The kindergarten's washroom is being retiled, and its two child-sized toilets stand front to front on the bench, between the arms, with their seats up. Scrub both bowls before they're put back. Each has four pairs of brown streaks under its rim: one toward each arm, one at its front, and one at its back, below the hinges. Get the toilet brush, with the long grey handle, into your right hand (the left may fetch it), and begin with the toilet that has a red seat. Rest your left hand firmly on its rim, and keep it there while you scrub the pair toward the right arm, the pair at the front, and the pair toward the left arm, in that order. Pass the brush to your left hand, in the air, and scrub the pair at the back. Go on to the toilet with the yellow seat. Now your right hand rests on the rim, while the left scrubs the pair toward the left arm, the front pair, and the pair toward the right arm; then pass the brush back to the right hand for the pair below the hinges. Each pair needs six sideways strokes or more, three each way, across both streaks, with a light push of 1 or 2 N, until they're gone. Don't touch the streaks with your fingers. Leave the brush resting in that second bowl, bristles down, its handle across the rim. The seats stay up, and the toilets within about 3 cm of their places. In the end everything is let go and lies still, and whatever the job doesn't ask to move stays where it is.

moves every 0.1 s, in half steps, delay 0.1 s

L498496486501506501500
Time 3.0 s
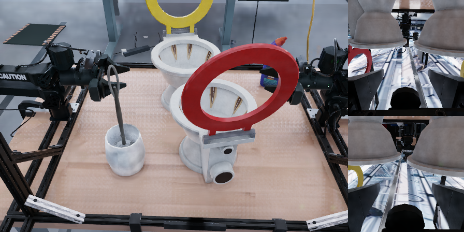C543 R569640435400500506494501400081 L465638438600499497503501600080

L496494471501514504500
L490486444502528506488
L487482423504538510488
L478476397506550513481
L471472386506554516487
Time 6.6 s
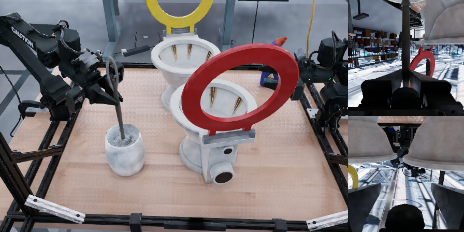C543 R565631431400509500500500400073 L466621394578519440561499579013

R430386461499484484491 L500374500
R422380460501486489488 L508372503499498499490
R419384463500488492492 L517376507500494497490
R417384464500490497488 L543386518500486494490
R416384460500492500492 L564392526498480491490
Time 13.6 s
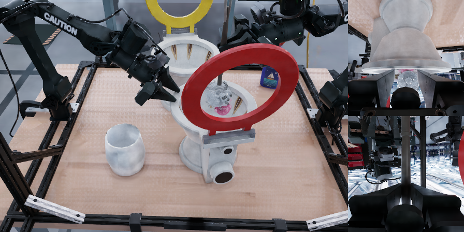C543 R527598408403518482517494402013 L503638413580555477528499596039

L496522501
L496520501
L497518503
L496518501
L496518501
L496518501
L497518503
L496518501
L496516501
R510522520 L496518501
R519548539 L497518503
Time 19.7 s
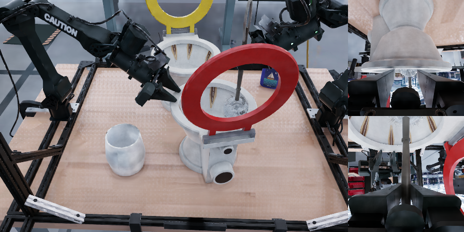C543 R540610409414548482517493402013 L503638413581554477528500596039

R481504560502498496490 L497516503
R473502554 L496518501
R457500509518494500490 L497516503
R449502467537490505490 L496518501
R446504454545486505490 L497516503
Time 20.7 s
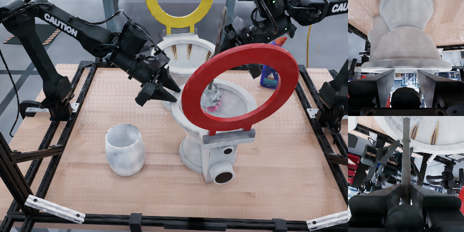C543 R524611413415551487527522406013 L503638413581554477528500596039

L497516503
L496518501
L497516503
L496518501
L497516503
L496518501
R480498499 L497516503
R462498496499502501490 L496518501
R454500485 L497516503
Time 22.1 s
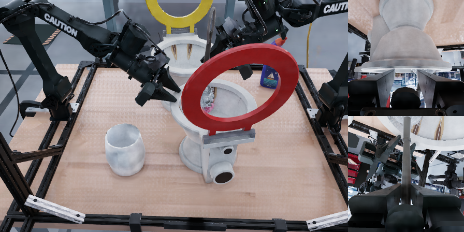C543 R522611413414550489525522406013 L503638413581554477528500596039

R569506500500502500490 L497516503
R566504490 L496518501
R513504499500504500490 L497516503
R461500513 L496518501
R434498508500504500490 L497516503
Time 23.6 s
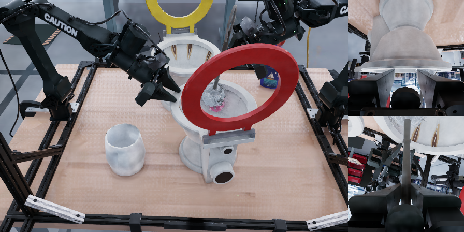C543 R532611412413549494520523405013 L503638413581554477528500596039

R462500512500504500490 L497518503
R434498508 L497518503
R431496495499504501490 L496518501
R435498481 L496518501
R442498471 L496518501
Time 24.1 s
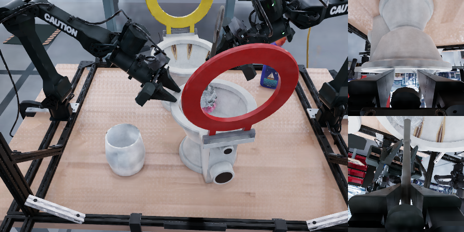C543 R518611412413549496517523404013 L503638413581554477528500596039

R490498495501502501490 L496518501
R533498522 L496518501
R561502526500504500490 L496518501
R570502518 L496518501
R569504503 L496518501
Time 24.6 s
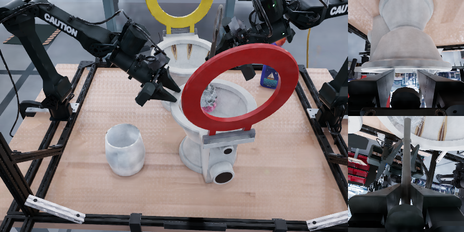C543 R525611413412548497516523404013 L503638413581554477528500596039

R564504491500502500490 L496518501
R511504498 L496518501
R462502512499504501490 L496518501
R434500508 L496518501
R431498495 L496518501
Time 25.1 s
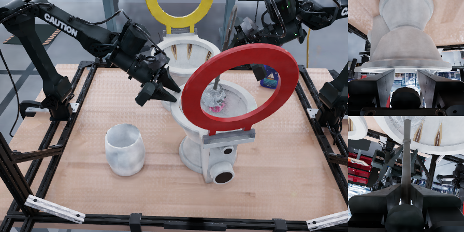C543 R525611414412548499513522403013 L503638413581554477528500596039

R435498481500504500490 L496518501
R442498468 L496518501
R489500494 L496518501
R533500525 L496518501
R562502528500502500490 L496518501
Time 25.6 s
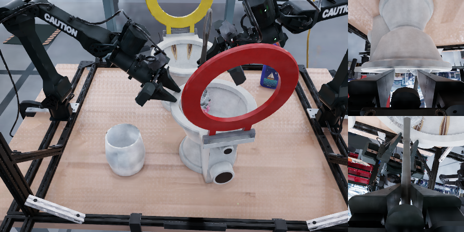C543 R518611412412548500512522403013 L503638413581554477528500596039

R568502517500504500490 L496518501
R569504500 L496518501
R564504488 L496518501
R513502499500504500490 L496518501
R462500512 L496518501
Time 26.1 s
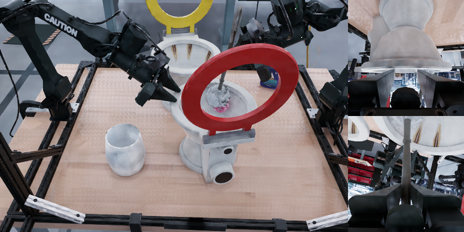C543 R532611413412548502510523403013 L503638413581554477528500596039

R433498509 L496518501
R429498496500502503490 L496518501
R436498479 L496518501
R442496468 L496518501
R465496485483496496490 L496518501
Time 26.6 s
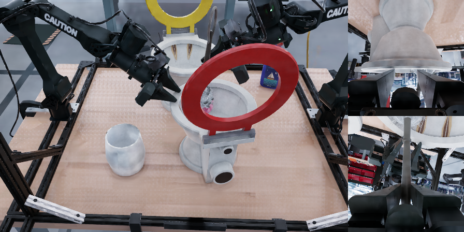C543 R516611410412547504508523403013 L503638413581554477528500596039

R486492502466490492490 L496518501
R492492524458486492490 L496518501
R488496532459484493490 L496518501
R492500524476490494490 L496518501
R497500505492496497490 L496518501
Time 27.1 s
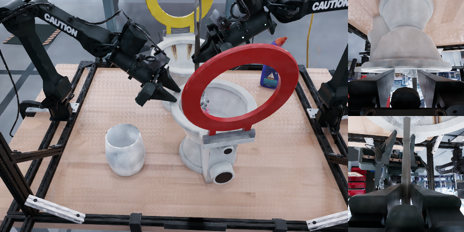C543 R512610415415550482518494402013 L503638413581554477528500596039

L496518501
L496518501
L496518501
L496518501
L496518501
L496518501
R489498499498500510490 L496518501
R477496499496502517490 L496518501
R479496473496502514490 L496518501
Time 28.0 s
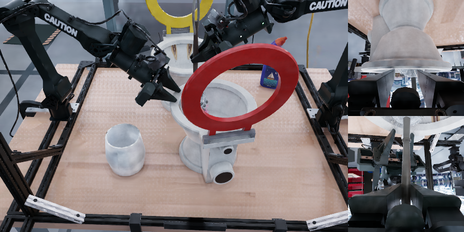C543 R510610415413545482517494402013 L503638413581554477528500596039

R483498451498500507490 L496518501
R495500437 L496518501
R505500434500500503490 L496518501
R521498439498500504490 L496518501
R529500445 L496518501
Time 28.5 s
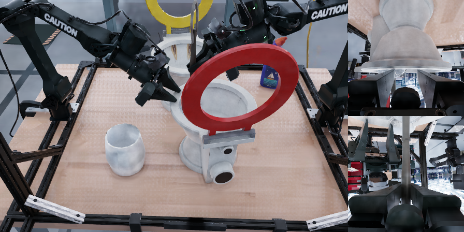C543 R510610401411541482517494402013 L503638413581554477528500596039

R506498489498500504490 L496518501
R480498531 L496518501
R475502559501500504490 L496518501
R485500564 L496518501
R501502564501500504490 L496518501
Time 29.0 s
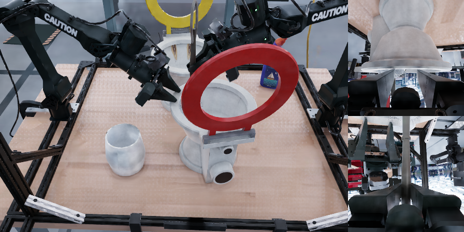C543 R508610407410539482517494402013 L503638413581554477528500596039

R511500560 L496518501
R504500507498500504490 L496518501
R491498463 L496518501
R495498435500500506490 L496518501
R507498435 L496518501
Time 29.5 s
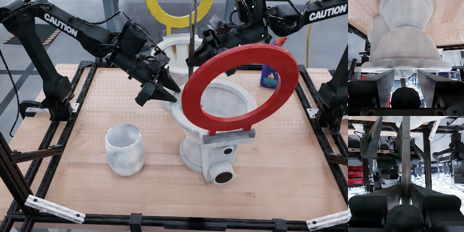C543 R508609407408536482517494402013 L503638413581554477528500596039

R520502442500500503490 L496518501
R529500445498500504490 L496518501
R506500492 L496518501
R481498533501500504490 L496518501
R477498558 L496518501
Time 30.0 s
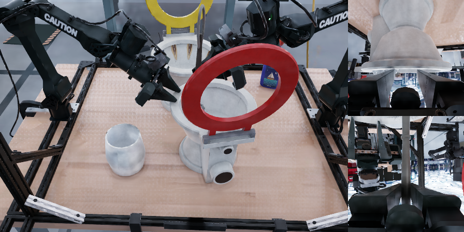C543 R510609401407533482517493402013 L503638413581554477528500596039

R485500561501500504490 L496518501
R499500562 L496518501
R511500560498500504490 L496518501
R502498511 L496518501
R492498461500500506490 L496518501
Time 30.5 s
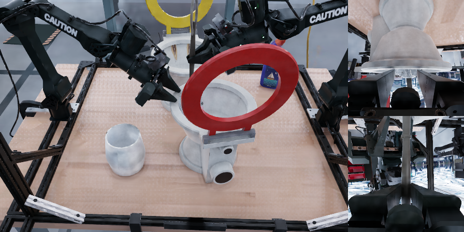C543 R509609413406529481517493402013 L503638413581554477528500596039

R497498436 L496518501
R507500435498500504490 L496518501
R518502439 L496518501
R527502443498500504490 L496518501
R508500491 L496518501
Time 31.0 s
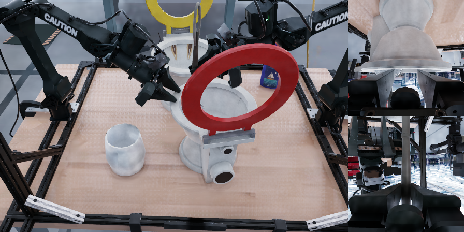C543 R511609398405526481518494402013 L503638413581554477528500596039

R481498533500500503490 L496518501
R477496558501500504490 L496518501
R485498561 L496518501
R501502561501500504490 L496518501
R511500560498500504490 L496518501
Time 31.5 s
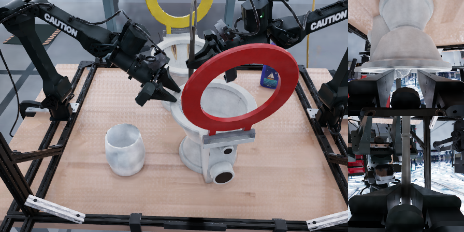C543 R508609410404523482517494402013 L503638413581554477528500596039

R504500507498498504490 L496518501
R492498464 L496518501
R497500436500500503490 L496518501
R505500437498500504490 L496518501
R519500440498500504490 L496518501
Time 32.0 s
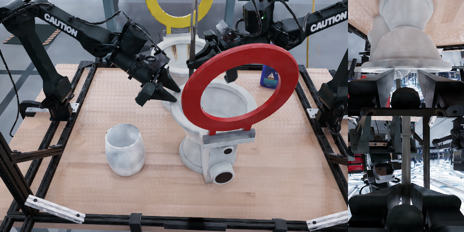C543 R509609404404520482517494402013 L503638413581554477528500596039

R527500443498500504490 L496518501
R506500489 L496518501
R481498533501502504490 L496518501
R477498558 L496518501
R487500560500500506490 L496518501
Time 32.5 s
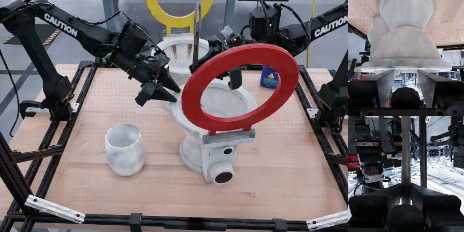C543 R509609404403517482517494402013 L503638413581554477528500596039

R499500562 L496518501
R511500560501498504490 L496518501
R522494531 L494502502
R531488499506500500490 L491486502
R542466484507502502490 L494452505500500500500
